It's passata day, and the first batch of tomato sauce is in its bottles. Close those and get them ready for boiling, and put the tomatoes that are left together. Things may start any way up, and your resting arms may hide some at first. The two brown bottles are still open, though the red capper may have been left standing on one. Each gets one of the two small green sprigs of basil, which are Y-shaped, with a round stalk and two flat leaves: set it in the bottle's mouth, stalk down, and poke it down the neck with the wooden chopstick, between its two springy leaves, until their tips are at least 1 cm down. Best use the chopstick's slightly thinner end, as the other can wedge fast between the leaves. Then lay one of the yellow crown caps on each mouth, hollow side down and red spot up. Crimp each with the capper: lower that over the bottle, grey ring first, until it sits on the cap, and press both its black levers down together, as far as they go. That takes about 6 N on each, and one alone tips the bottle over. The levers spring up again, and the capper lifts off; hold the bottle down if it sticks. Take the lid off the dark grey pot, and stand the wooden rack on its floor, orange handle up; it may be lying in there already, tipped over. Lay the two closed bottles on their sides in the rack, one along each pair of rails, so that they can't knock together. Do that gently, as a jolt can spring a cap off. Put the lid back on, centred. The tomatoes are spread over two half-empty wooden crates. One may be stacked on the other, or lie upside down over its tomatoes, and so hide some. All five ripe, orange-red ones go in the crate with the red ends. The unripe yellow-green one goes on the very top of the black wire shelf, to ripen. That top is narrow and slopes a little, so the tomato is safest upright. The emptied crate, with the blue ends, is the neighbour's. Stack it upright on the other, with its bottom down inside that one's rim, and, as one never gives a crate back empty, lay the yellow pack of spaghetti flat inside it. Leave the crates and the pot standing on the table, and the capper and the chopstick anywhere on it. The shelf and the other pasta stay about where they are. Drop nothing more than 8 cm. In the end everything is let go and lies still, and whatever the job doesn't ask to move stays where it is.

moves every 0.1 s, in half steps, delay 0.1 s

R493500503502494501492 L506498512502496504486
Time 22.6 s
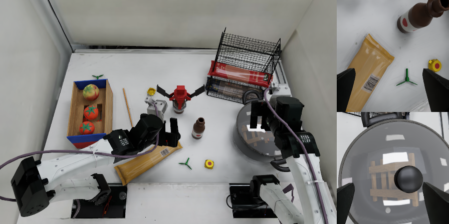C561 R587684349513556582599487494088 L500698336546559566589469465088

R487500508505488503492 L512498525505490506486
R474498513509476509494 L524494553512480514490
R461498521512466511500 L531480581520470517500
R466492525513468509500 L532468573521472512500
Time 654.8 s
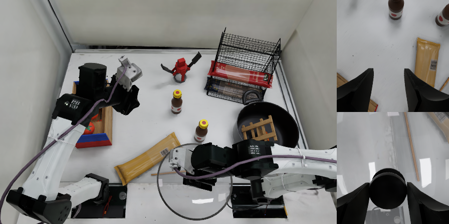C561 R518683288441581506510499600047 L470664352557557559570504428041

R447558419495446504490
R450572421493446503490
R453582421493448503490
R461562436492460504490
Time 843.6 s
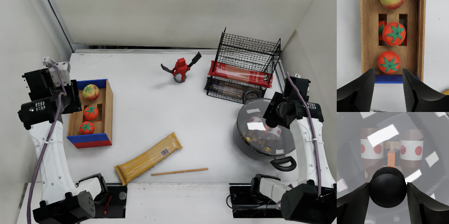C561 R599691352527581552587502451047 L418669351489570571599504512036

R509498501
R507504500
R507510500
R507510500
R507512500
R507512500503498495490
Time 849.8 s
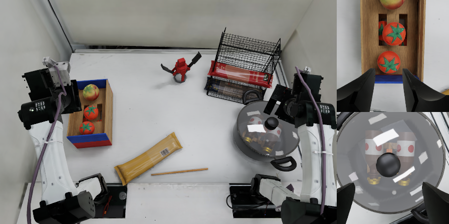C561 R599676348530575558588501453087 L418669351489570571599504512036

R487508481488502506500
R485506482488502506500
R485506482489502505500
R487506484489502505500
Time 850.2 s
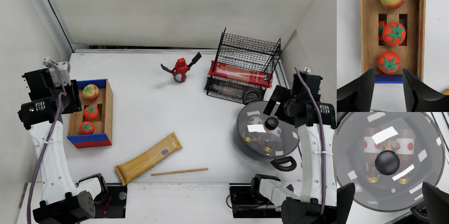C561 R599676347530576558588501453087 L418669351489570571599504512036

R487506484491500506500
R489506485491502506500
R487506484491500506500
R487506484491500506500
R487506484491500506500
R487506484491500506500
R487506484491500506500
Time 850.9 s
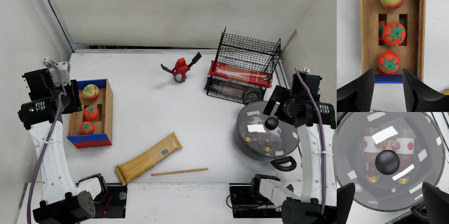C561 R598676347530576557588501453087 L418669351489570571599504512036

R489504485491500506500
R490502490494500505500
R493502495495500504500
R494504498
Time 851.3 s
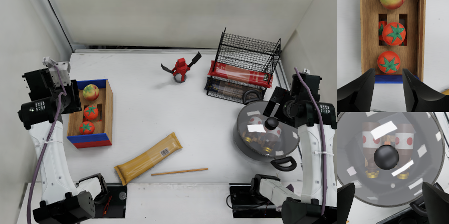C561 R598676346530578555588501452087 L418669351489570571599504512036

R493504500
R494502501
R494502501
R496502502
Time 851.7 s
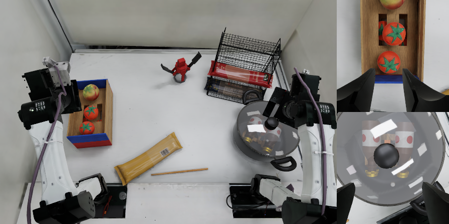C561 R598677345529578555588500452087 L418669351489570571599504512036

R496502502
R496502502
R496502502
R494502501
R494502501
R494502501
R497500500
hold
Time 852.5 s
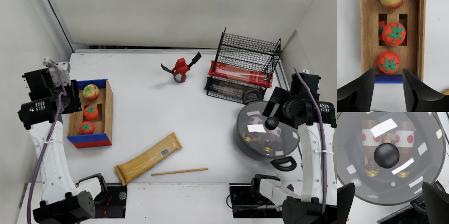C561 R597677345529579554588500452087 L418669351489570571599504512036

hold
hold
hold
hold
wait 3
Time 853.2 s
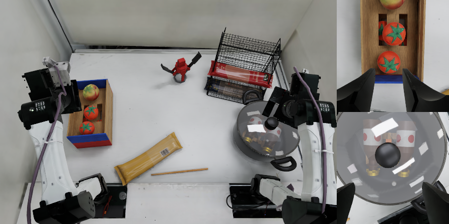C561 R597677345528579554588501452087 L418669351489570571599504512036

hold
L494508505494500498500
L488514511488500496500
L471530524473500496500
L459540530463500496500
L454548534456502496500
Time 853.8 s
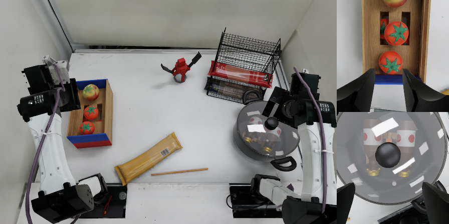C561 R597677345528579554588501452087 L415671354489575565599504512036

L452554530452502496500
L450554526449502496500
L448554522448502498500
L450554516448504498500
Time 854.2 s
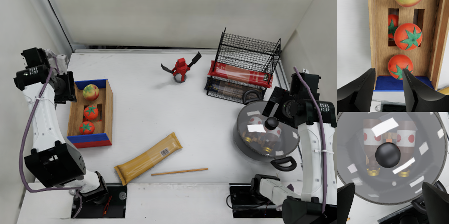C561 R597677345528579554588501452087 L407680363492588546599503512036

L455552508451504497500
L469538495461502497500
L480534486470502498500
L489528480478502500500
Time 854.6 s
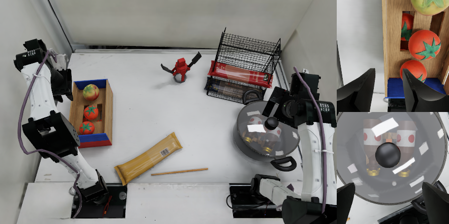C561 R597677345528579554588501452087 L400688369495596528599503510036

L491526484483502500500
L491526489486502500500
L491528491486502500500
L492520490488502499500
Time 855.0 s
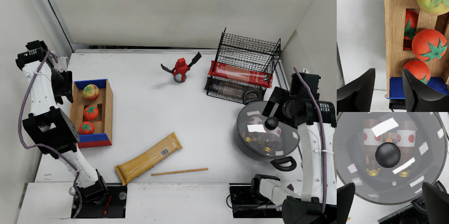C561 R597677345528579554588501452087 L399691369495597522599503510036

L494518488490500500500
L495518489493500500500
L495522489493500500500
L495528489493500500500
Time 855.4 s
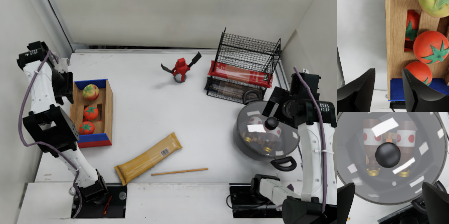C561 R597677345528579554588501452087 L399693369495598521600503509036

L496524488493500500500
L495518489
L495510489
L495508489
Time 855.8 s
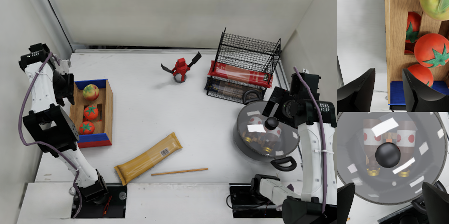C561 R597677345528579554588501452087 L399695369495598520600503509036

L496508488
L498510486494500501500
L498510486494500501500
L498508486493500500500
L498504486
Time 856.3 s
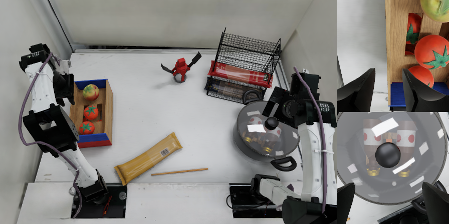C561 R597677345528579554588501452087 L399696369495598520600503509036

L498504486
L498504486
L498504486
L498504486
L498504486
L498504486
L499504487
L499504487
L502502490
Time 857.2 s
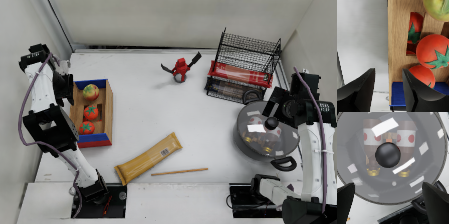C561 R597677345528579554588501452087 L398696369495598520599503510036

L501504491
L503502492
L503502492
L502502494
L502502494
L502502494
L502502494
L502502494
L504518498
L507532500497502500500
L506546502
L505548506
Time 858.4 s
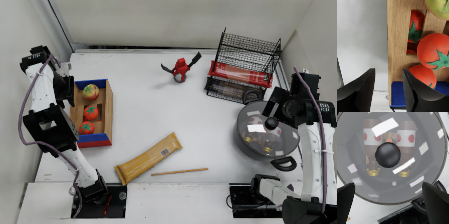C561 R597677345528579554588501452087 L399699368495598517600503509036

L501538513
L500528514506502502500
L500522514506502502500
L502518514506502502500
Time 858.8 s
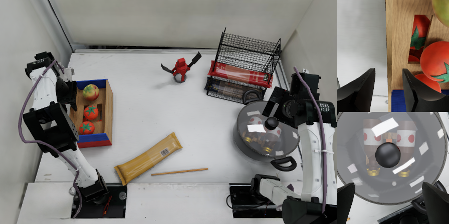C561 R597677345528579554588501452087 L399705367496599516600503509036

L504518512
L505518511
L503518510
L504518508
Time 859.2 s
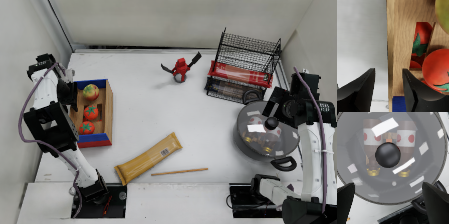C561 R597677345528579554588501452087 L398708368495598517599503510036

L504512508
L505508506
L505504506
L507504505
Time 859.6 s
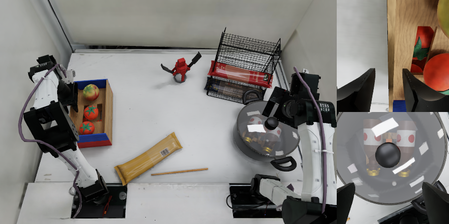C561 R597677345528579554588501452087 L398710369495598518599504510036

L505502503
L506502502
L506502502
L508502503
L506502502
L506502502
L506502502
L506502502
L506502502
L506502502
L505500503
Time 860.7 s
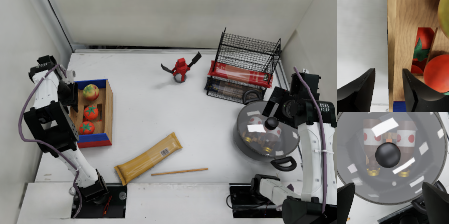C561 R597677345528579554588501452087 L398710369495598518599504510036

L505498503
L503498502
L503498502
L503498502
L503498502
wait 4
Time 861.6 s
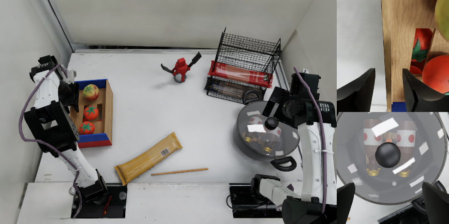C561 R597677345528579554588501452087 L399710369495598518600504509036

hold
L500498500500500500464
L500498500500500500464
L500498500500500500478
hold
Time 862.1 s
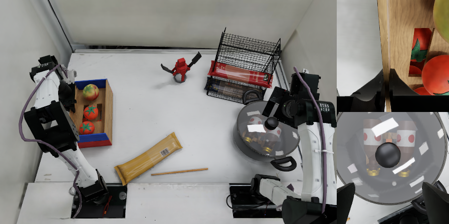C561 R597677345528579554588501452087 L399710369495598518600504508005

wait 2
L500496500
L500496500
L500492500
L500490500
L500486500
L500484500
L500480500
L500478500
L500476500
L499474502
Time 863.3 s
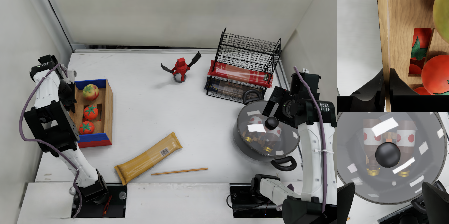C561 R597677345528579554588501452087 L399710369495598517600504508005

L499474504
L499472504
L499474504
L499474504
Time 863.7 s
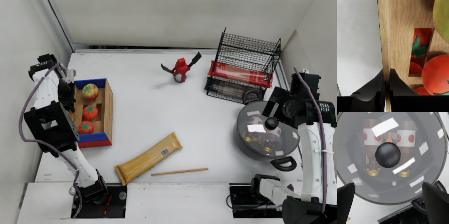C561 R597677345528579554588501452087 L399708369495598517600504508005

L499474504
L499472504
L499470504
L500470503
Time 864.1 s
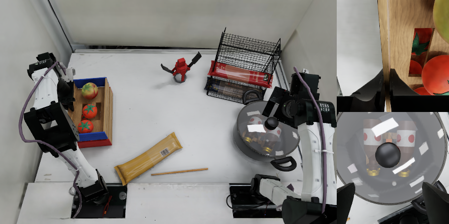C561 R597677345528579554588501452087 L399706369494598517600504508005

L500466503
L502466501
L502464501
L502466501
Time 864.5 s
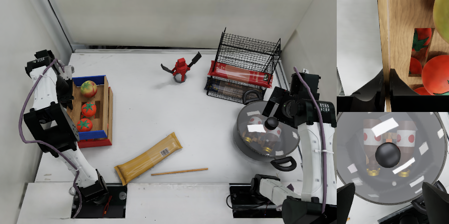C561 R597677345528579554588501452087 L398703369494598518600504508005

L500470500
L502476501
L501486498
L503490500
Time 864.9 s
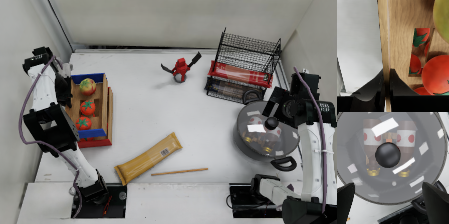C561 R597677345528579554588501452087 L398700369494598518600504508005

L502492501
L500492503
L500492503
L500492503
L500492503
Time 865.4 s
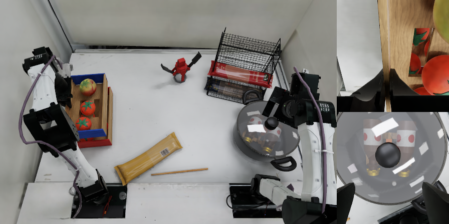C561 R597677345528579554588501452087 L399700369494598517600504508005

L499492504
L499492504
L499492504
L500492503
L500492503
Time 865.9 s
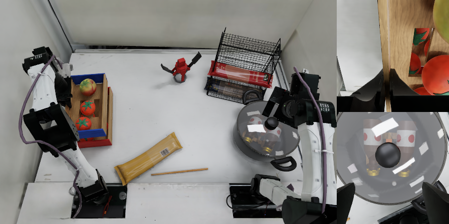C561 R597677345528579554588501452087 L399700369494598517600504508005

L500492503
L500492503
L500492503
L499494504
L500496503
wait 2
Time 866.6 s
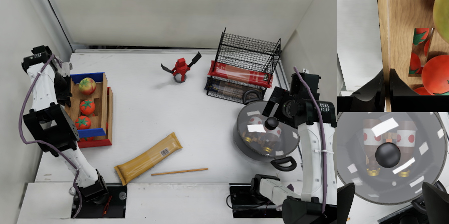C561 R597677345528579554588501452087 L398699369494598518600504508005

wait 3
L510500502
L519498504501498498496
L541494507501494498496
L559490510501492498496
L572488509501490498496
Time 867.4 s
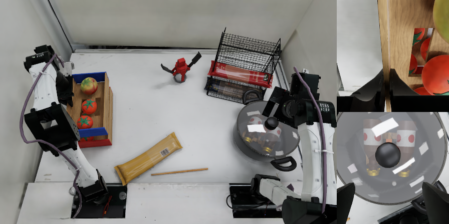C561 R597677345528579554588501452087 L401699370495598518600504509005

L576484507500488500496
L575484504502484501496
L578484501503480502496
L582484501503476502496
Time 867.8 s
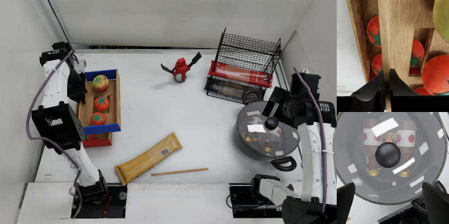C561 R597677345528579554588501452087 L414699373496599516599502510005

L585486501505474503496
L558486497505476503496
L559488495505476503496
L561488496505474503496
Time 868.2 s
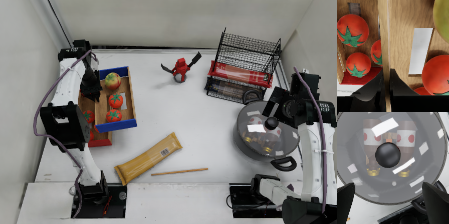C561 R597677345528579554588501452087 L428698375495599516599503517005

L545490495505478503496
L558490497503478502496
L566492500503476502496
L549492500505480503496
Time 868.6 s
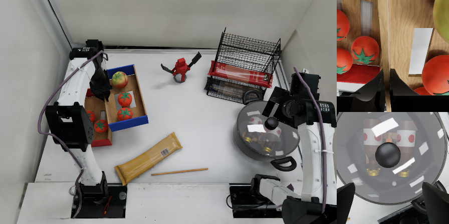C561 R597677345528579554588501452087 L437698375493599515597503525005

L560492508506480502496
L564494513506476502496
L547494513505478503496
L553502515503478502496
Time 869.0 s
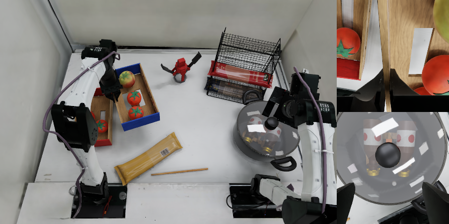C561 R597677345528579554588501452087 L447698375492598515595503532005

L555508512503478502496
L553514515503474502496
L555520516505476503496
L537532516506478502496
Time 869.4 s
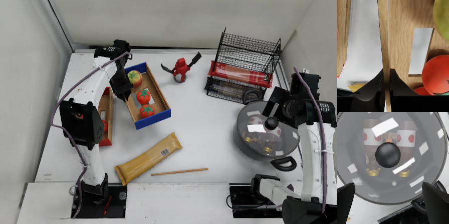C561 R597677345528579554588501452087 L457699376490599513592504539005

L520542517506482502496
L502554518508486503496
L491562516507490505496
L491554516508492503496
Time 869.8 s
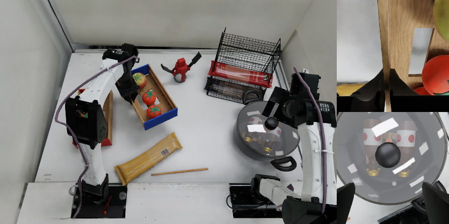C561 R597677345528579554588501452087 L461705376490599512589504545005

L492544519510494502496
L492536521510496502496
L492534519510496502496
L491528516510496502496
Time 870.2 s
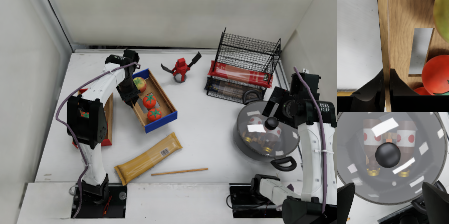C561 R597677345528579554588501452087 L461711376489599511589504546005

L491530513508496503496
L491520513508498503496
L492518514508498503496
L492522511508498503496
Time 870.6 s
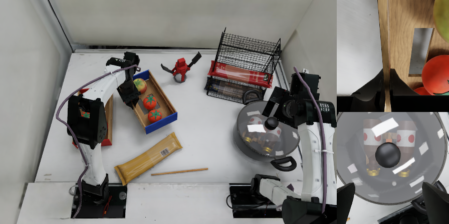C561 R597677345528579554588501452087 L461714377490599512589504546005

L491526509505498503496
L490524508505498503496
L489516509505498503496
L490514510505498503496
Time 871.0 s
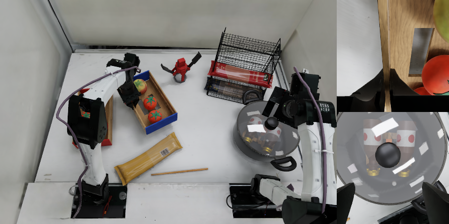C561 R597677345528579554588501452087 L461716377490599513589503546005

L490512508505498503496
L491512506505498503496
L491512506505498503496
L491512506505498503496
L491510506505498503496
